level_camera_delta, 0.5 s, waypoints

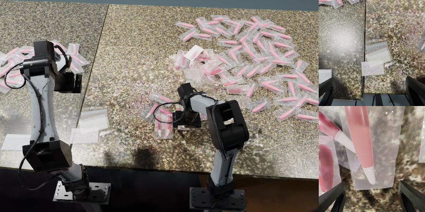R 107 1077 662, -12 98 15, 99 11 6, 73. L -335 798 653, 1 89 46, 100 0 -3, 98. Camera 1102, 0 81 58, 100 0 0

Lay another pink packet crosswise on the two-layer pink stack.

R501512502498500499487 L500500500500500500500
